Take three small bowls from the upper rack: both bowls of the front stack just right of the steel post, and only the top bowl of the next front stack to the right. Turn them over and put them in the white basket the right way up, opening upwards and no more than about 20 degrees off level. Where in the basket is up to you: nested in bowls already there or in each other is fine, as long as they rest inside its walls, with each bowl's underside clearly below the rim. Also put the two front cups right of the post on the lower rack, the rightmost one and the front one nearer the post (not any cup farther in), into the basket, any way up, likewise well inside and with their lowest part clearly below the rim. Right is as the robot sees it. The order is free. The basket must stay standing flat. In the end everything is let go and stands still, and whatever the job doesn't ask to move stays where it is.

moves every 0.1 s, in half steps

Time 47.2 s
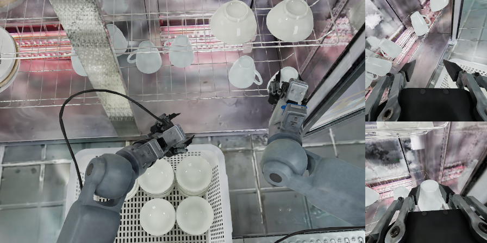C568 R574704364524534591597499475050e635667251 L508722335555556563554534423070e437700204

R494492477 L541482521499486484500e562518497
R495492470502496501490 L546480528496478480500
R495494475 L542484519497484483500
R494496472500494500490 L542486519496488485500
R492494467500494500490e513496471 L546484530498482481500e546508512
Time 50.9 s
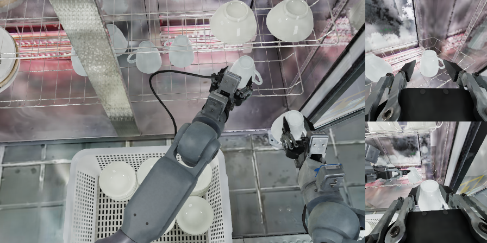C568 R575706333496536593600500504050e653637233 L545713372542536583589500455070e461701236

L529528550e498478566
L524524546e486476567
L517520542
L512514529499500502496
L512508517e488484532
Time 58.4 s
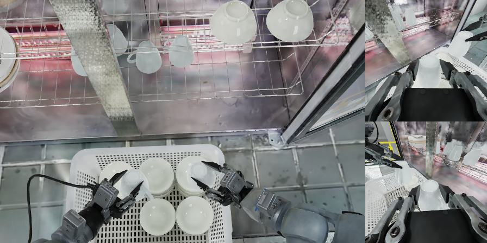C568 R511725301427543553554491583050e645656237 L472726297549549572583500444052e379633200

R455520469504488493490 L468536466496504503490
R455518469504486493490 L468534466496504503490
R455520469504486493490 L468536466496502504490
R455520469504486493490 L471536465496502504490
R454520468504486493490 L471536465496504503490
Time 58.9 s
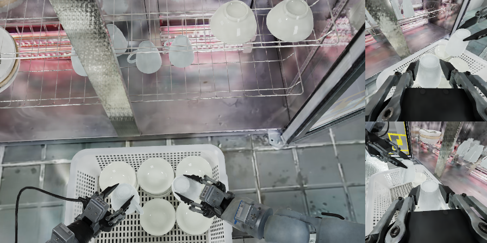C568 R500731293424546545543485589050e640664238 L466733289551551569581500441052e378629200

R455518469504486493490 L469540469
R455518469504486493490 L470544471496502503490
R455520469504486493490e472536502 L476548472495502502490
R455520469502486492490e470536503 L480548477
R459524470501488494490 L484552483496502503490
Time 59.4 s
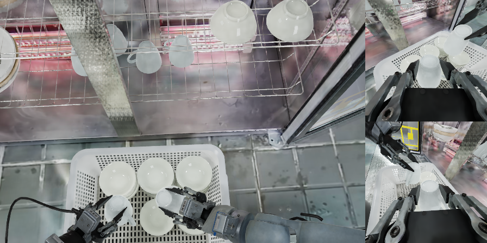C568 R488736284422550536530480593050e633673240 L460743283552553567579500439052e378631199

R458524472503488495490 L487554487
R462534472504488493490 L489556490
R463538475504488493490 L490556493
R471546481503490495490 L492556494
R477552484503492495490 L491556496e516546481
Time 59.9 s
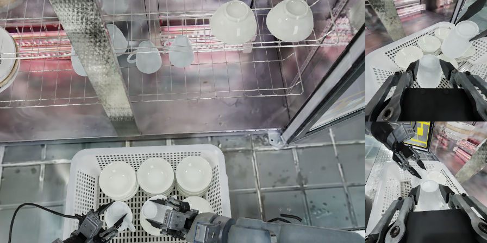C568 R479744278421553530520476595050e625680243 L459755281553554566578500438052e381640197

R487558491502496496490 L493554496e519548480
R490560493499496497490 L490556497
R497564496 L492556498498500504490
R497564496502498496490 L494554499
R500540500 L493534501
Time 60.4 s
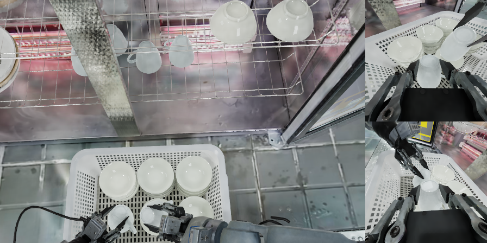C568 R477758276421554528517476595050e620684243 L458767281552555566578500438052e385651194

R501536498 L494532499
R499534502 L497532501
R500538500 L501534498
R502526501 L498524499
R502520501 L498516499
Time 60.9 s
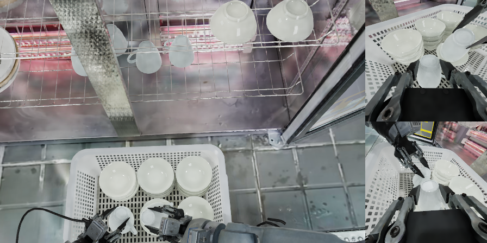C568 R476765276421555528517475595050e618686243 L458773281552555566578500438052e387655194

R502518501 L498512499
R502518501 L500510500
R502516501 L500510500
R500514500 L500510500
R500514500 L501510498
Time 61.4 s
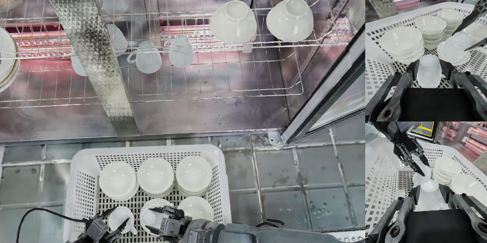C568 R477769276421555528517475595050e616687243 L458775281552555566578500438052e388657194

R500514500 L501508498
R502510501 L501506498e507510490
R502506501 L500506500e507508490
L498506499
L496506498
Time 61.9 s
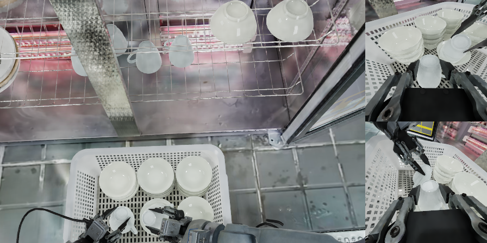C568 R477771276421555528517475595050e616688243 L458775281552555566578500438052e389658193

L499504497
L498504499
hold
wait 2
R500500500500500500532 L500502500500500500517
R500500500500500500532 L500502500500500500517
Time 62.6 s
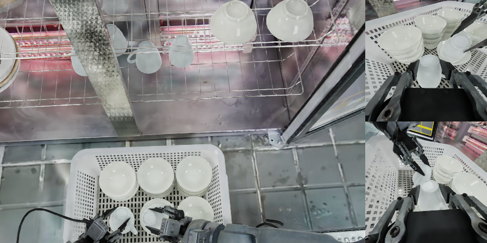C568 R477771276421555528517475595061e616688243 L458776281552555566578500438058e389658193

R500498500500500500529 L498500499500500500515
R500498500500500500512 L500498500500500500505
hold
hold
R503488499 L499488497
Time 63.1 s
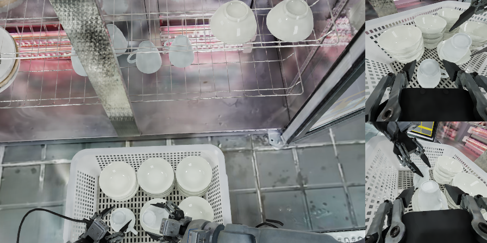C568 R476770276421554528517475595081e616687243 L458775281552555566578500438067e388657193

R505478498 L496478494
R510462498 L495468493
R513454500 L496460494
R522440505 L496450491
R531432509 L495444488
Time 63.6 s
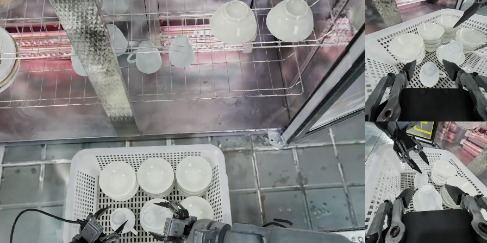C568 R481760276421555528517475595081e622682243 L456766279551555566579500438067e384648193

R546426516 L494436486
R554424518 L496430487
R546438516 L499442488
R532452512 L501456489
R515474505 L503476495
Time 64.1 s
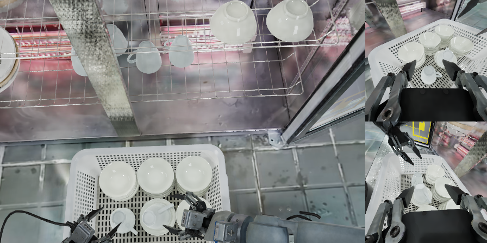C568 R491746279421555528517475595081e633672243 L454753276552555566578500438067e380635195

R505490503 L504490497
hold
hold
hold
hold
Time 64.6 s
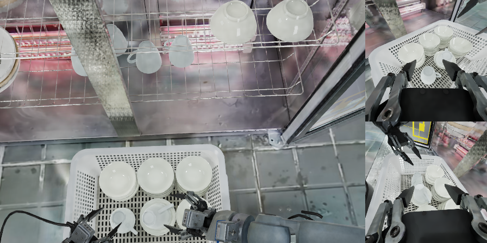C568 R491746279421554528517475595081e634671243 L454753276552555566578500438067e380634196

hold
hold
hold
hold
hold
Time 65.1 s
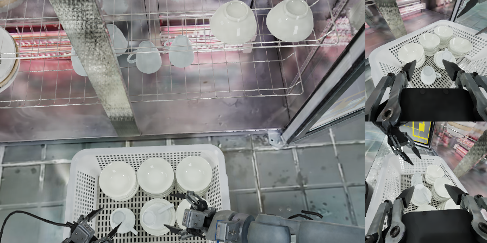C568 R491746279421554528517475595081e634671243 L454753276552555566578500438067e380634196

hold
hold
hold
hold
hold
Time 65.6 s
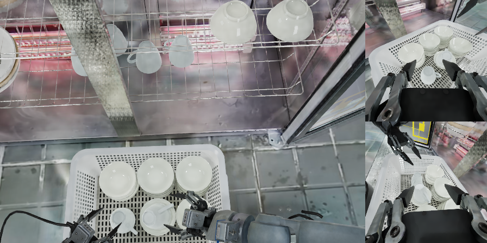C568 R491746279421554528517475595081e634671243 L454753276552555566578500438067e380634196

done
